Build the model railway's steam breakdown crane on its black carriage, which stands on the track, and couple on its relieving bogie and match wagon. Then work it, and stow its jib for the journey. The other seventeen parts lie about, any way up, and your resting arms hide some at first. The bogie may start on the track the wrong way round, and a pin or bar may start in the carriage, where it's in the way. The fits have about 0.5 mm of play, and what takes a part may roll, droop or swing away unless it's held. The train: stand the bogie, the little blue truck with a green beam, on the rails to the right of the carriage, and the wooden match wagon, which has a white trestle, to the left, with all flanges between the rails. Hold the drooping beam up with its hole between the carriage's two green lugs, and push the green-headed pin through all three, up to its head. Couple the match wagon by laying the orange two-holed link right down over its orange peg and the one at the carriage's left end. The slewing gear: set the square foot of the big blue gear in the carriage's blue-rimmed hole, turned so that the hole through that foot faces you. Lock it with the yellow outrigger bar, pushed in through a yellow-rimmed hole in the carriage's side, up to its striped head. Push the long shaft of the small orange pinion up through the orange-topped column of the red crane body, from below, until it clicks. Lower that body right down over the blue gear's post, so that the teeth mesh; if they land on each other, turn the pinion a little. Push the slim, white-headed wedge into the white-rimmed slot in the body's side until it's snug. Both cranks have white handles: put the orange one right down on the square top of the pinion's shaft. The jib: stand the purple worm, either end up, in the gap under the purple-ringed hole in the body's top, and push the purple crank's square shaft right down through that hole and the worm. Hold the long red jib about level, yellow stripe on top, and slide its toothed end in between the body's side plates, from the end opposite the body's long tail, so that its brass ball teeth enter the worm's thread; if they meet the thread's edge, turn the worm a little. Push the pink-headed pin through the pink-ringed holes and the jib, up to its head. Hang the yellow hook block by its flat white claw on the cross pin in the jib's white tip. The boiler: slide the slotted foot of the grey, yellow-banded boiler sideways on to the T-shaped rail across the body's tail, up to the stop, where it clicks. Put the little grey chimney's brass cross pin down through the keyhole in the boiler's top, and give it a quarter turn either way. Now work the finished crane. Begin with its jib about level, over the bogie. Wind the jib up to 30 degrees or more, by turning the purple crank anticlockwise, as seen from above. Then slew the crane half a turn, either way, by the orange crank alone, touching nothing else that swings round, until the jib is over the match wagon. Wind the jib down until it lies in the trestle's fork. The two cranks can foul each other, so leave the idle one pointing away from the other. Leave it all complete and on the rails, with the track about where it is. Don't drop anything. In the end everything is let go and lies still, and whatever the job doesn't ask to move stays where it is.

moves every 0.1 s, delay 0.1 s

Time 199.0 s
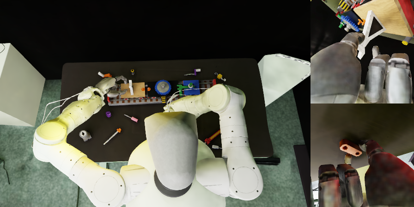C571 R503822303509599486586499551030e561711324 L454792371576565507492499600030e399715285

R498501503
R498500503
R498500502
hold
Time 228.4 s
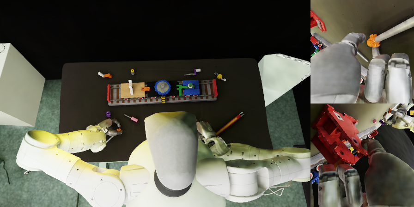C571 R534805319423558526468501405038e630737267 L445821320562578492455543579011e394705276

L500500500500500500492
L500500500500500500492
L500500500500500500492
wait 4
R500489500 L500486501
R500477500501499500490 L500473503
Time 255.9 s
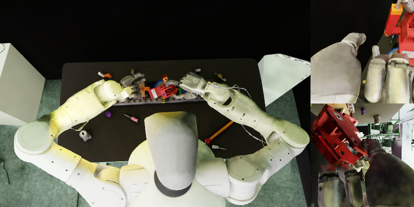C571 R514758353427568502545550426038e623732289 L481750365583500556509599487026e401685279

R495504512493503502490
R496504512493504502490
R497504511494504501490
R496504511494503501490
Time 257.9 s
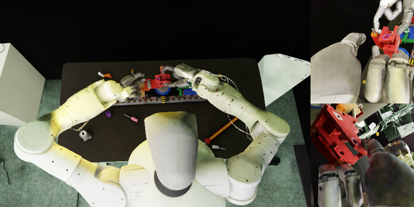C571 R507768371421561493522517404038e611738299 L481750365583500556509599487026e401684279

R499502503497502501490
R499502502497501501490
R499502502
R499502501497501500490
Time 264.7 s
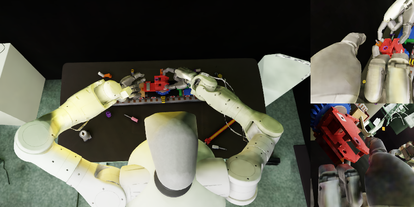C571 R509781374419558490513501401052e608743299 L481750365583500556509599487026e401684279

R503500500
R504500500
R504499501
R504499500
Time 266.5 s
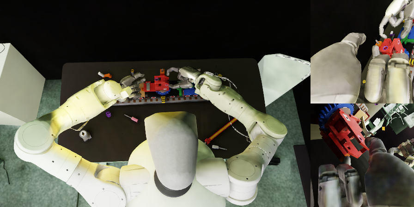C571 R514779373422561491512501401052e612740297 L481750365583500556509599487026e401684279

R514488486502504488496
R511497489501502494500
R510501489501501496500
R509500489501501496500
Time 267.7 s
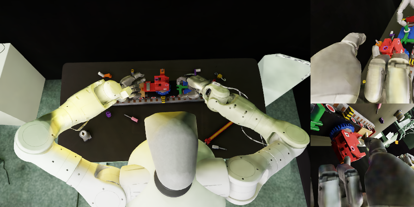C571 R527777359436577498506503400050e625731286 L481750365583500556509599487026e401684279

R509502490
R509502490500501498500
R509502489500501497500
R510503489
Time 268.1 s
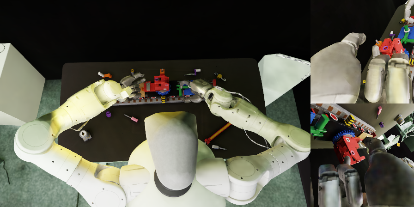C571 R531777354440580500505504400050e628728283 L481750365583500556509599487026e401684279

R506502494
R506502494500501499495
R507502491500501498495
R509503489
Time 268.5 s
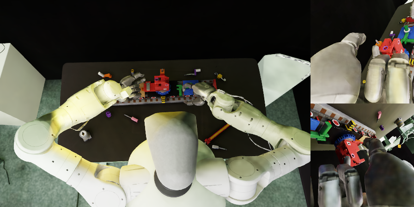C571 R534778351441581500504503400045e630726279 L481750365583500556509599487027e401684279

R509504489500500498500
R509504489
R509503490501501498500
R509503490
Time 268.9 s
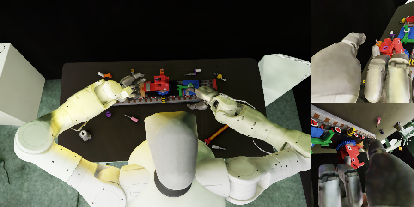C571 R538780346443582501504504400045e632724276 L481750365583500556509599487027e401684279

R509504489500501498500
R505502493
R505502494
R507503491500501499500
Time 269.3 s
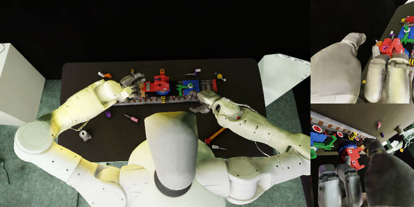C571 R541781343445583501503504400045e634721272 L481750365583500556509599487027e401684279

R509504489
R509504490500501498500
R509504490
R508504490
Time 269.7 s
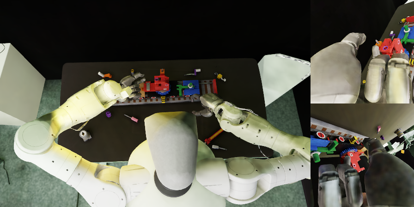C571 R544783338447585502502504400045e635718269 L481750365583500556509599487027e401684279

R508504489500500499500
R509504489500501498500
R506503493
R505503494
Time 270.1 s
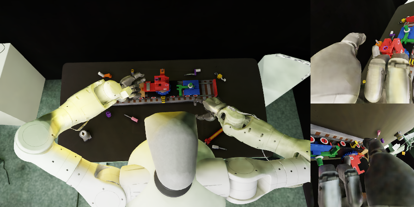C571 R548784335448585502502504400045e637715265 L481750365583500556509599487027e401684279

R507504491
R508505489500500499500
R508505489
R508504490500501499500
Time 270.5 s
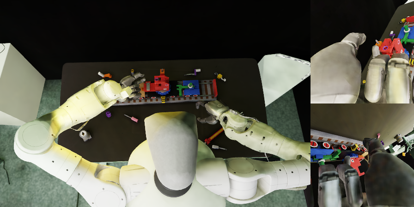C571 R551786330449586502502504400045e637712263 L481750365583500556509599487027e401684279

R508504490
R509505490500501498500
R509505489
R505503493
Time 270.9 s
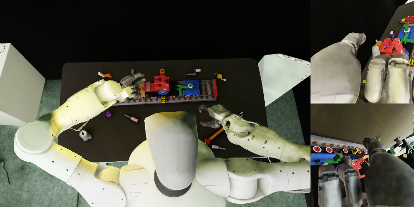C571 R554788326451587503500504400045e638709260 L481750365583500556509599487027e401684279

R505503494500501500494
R507504492500501499494
R508505490
R508506490
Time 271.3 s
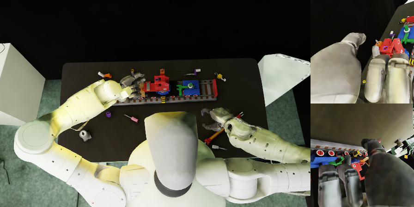C571 R557790323452587503500503400039e638707258 L481750365583500556509599487027e401684279

R508506490
R508505490500501499500
R508505490
R508506490
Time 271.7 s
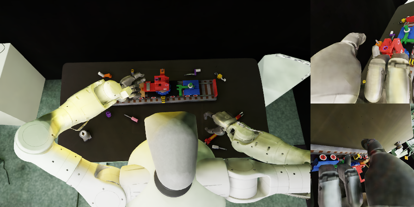C571 R561792319452588504499503400039e638704256 L481750365583500556509599487027e401684279

R505504493
R505503493499501499500
R507504491
R508506490500501499500
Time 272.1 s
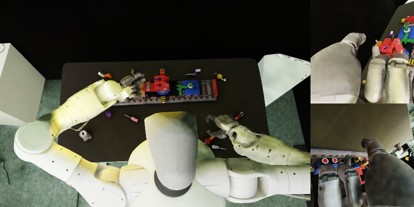C571 R563794315453588503498503400039e638702255 L481750365583500556509599487027e401684279

R507506490
R507506490500502499500
R508506489
R508506489499501499500
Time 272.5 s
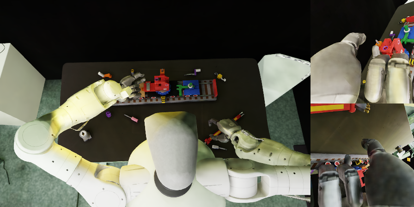C571 R567797311454589504496503400039e638700253 L481750365583500556509599487027e401684279

R508506490
R505503494
R504504494500501500495
R505506491500502500495
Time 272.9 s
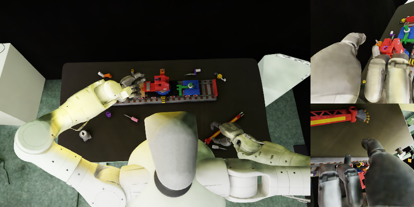C571 R569799308455589504495502400036e638698253 L481750365583500556509599487027e401684279

R507507490
R508507490500502499500
R507507490
R507508491499502499500
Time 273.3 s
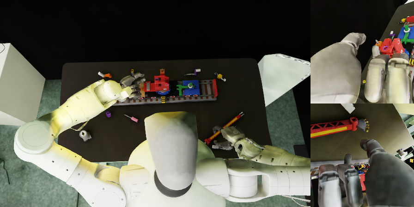C571 R572802303456590505493502400033e638698253 L481750365583500556509599487027e401684279

R507508491
R506507491
R504504494
R502505495500502500500
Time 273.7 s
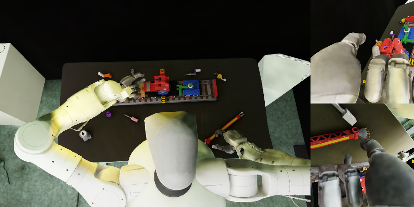C571 R575805300456590504492501400033e638698253 L481750365583500556509599487027e401684279

R502507495
R502508495499502500500
R502507496499503500500
R501506496
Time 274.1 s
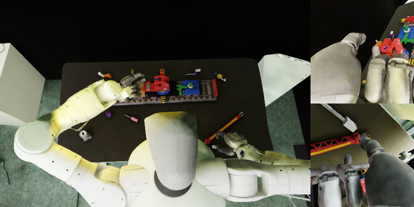C571 R576808298457590505488500401033e638700254 L481750365583500556509599487027e401684279

R501506497
R502505497500502500500
R501504497
R501504498
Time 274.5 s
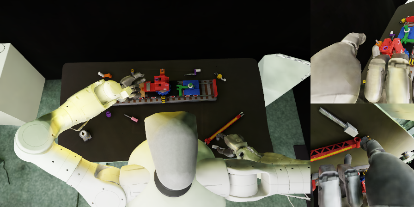C571 R577810297457590506486500401033e638701254 L481750365583500556509599487027e401684279

R501504498500501500500
R501504498
R501503498
R500502499500501500500
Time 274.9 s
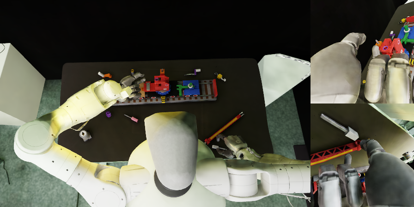C571 R577811296457590506485500401033e638703255 L481750365583500556509599487027e401684279

R500503499
R501503498500501500500
R501503498
R501503499500501500500
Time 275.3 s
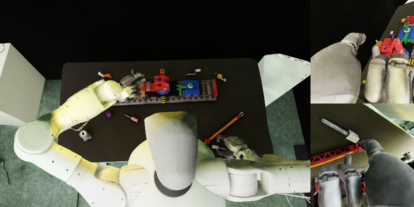C571 R577813295457590507484499401033e638703255 L481750365583500556509599487027e401684279

R501503499
R501502498500501500500
R500502498
R500503499500501500500
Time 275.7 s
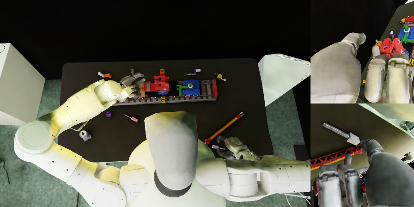C571 R578814295458590507483499402033e638704255 L481750365583500556509599487027e401684279

hold
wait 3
R500501500
R499502500500500501500
R498503500
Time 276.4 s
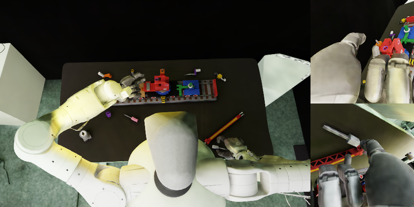C571 R578815295457590507482499402033e638705256 L481750365583500556509599487027e401684279

R498503500501500501500
R499503501
R499504501500501501500
R498504500500501502500
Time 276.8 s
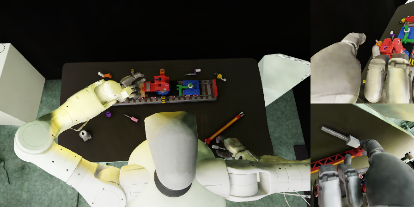C571 R577816295456589508481500402033e638707256 L481750365583500556509599487027e401684279

R498503500
R499503500
R499503500501500501500
R498503501
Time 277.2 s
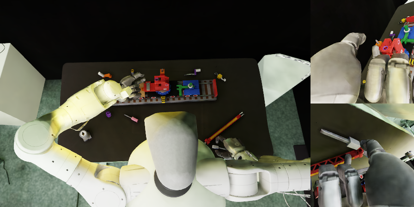C571 R577817295455589509481500402033e638709257 L481750365583500556509599487027e401684279

R498503501
R499504500
R499504500
R498503500
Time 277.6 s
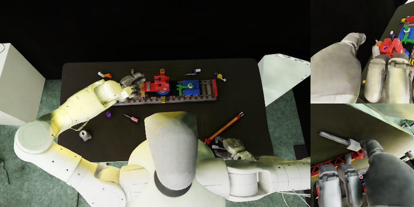C571 R576819295454588509481500402033e638711258 L481750365583500556509599487027e401684279

R498503501
R499503501
R499503500
R498504500
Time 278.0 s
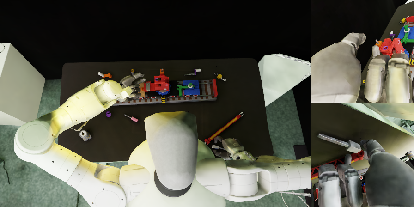C571 R575820295454588509481500402033e638712258 L481750365583500556509599487027e401684279

R499503500
R499502501
R499503501
R499503500
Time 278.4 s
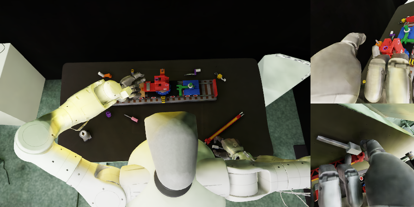C571 R575821295454588509481500402033e638713259 L481750365583500556509599487027e401684279

R499503500
R499502500
hold
R500500500
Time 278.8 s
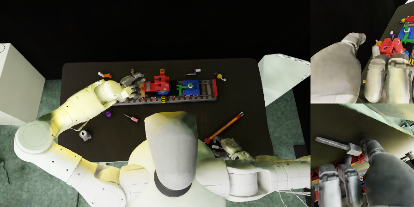C571 R574822296454588509481501402033e638714259 L481750365583500556509599487027e401684279

hold
hold
hold
R500500500500500500474
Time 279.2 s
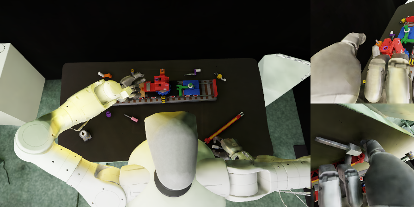C571 R574822295454588509481500402033e638714259 L481750365583500556509599487027e401684279

R500500500500500500474
R500500500500500500493
hold
hold
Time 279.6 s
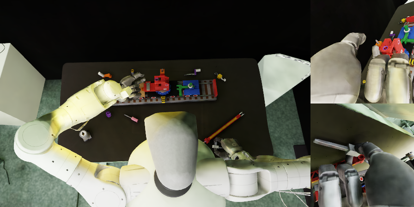C571 R575822295454588509481500402011e638714259 L481750365583500556509599487027e401684279

hold
hold
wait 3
R500494501 L505502498501502502500
R500488501 L510503495502504503500
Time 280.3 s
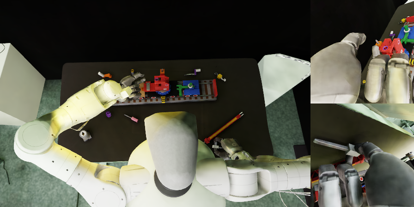C571 R574821295454588509481500402011e638713258 L481750364584500555507599488027e402684280

R500486501501499500500 L512503493502506504500
R500486500 L512503494502506504500
R500487500 L511503495502505503500
R499488503500498500500 L510505495502503502500
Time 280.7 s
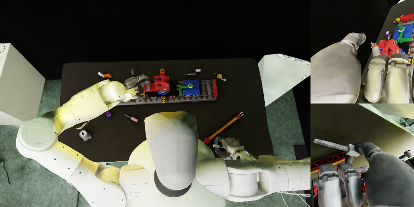C571 R574815295454588509482501402011e638708257 L486751362588504548501600490027e404682282

R497488506501497500500 L509506495501503501500
R496488507 L509507495501503501500
R496488506501498501500 L510507495501502501500
R496488506501497501500 L510507495501502502500
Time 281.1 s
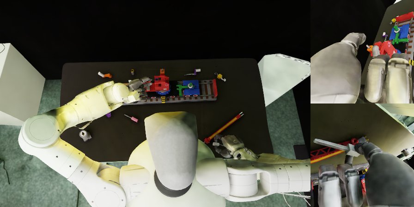C571 R573810298453588509485502401011e638705255 L490754360589504545499600492027e406682285

R496488506500497500500 L509507495501502502500
R496488506500497500500 L509507495501503502500
R496489506 L509507495501503501500
R495490508501498500500 L510506496501502501500
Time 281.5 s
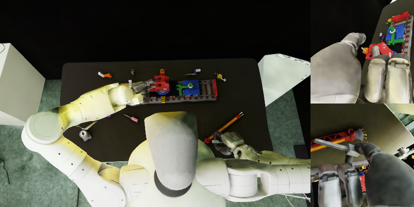C571 R571805300452588507489502401011e638702254 L494757358591506542496600493027e408682287

R495491509501497501500 L510506496501502502500
R495491509 L510506496501503502500
R494491509501498500500 L510506497502503502500
R494490509501497500500 L510506497502503502500
